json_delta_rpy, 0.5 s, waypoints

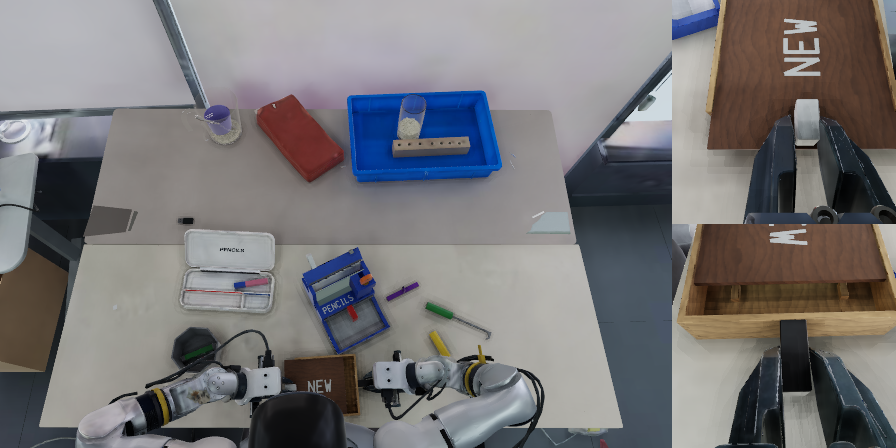R 139 -116 17, 0 79 -62, 100 0 0, 14. L 140 44 37, 0 -77 -64, -100 0 0, 12. Camera 36 -45 1039, 42 -3 -91, -7 -100 0

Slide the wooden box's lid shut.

{"right": {"rotation": {"roll": 0.0, "pitch": 0.1, "yaw": 0.0}, "grip": 0.00}, "left": {"position": {"x": -1.5, "y": -18.4, "z": -0.6}, "rotation": {"roll": 0.1, "pitch": 0.7, "yaw": 0.2}, "grip": 0.00}}
